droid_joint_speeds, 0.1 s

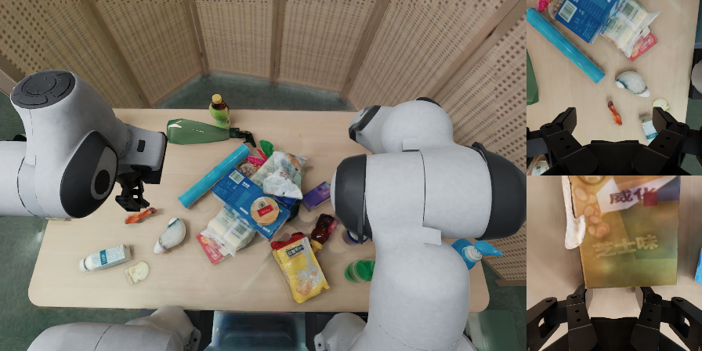R joints 19 36 -32 -122 37 148 46, 541 -394 21, 0 0 -100, -76 65 0, 50. L joints -1 -41 1 -153 1 112 45, 330 252 324, 0 0 -100, -100 0 0, 85. Camera 119 -13 920, 37 2 -93, 4 -100 0

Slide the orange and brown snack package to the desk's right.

[-0.05, -0.01, -0.03, -0.04, 0.08, -0.01, 0.13, 0.41, 0.00, 0.00, 0.00, 0.00, 0.00, 0.00, 0.00, 0.00]
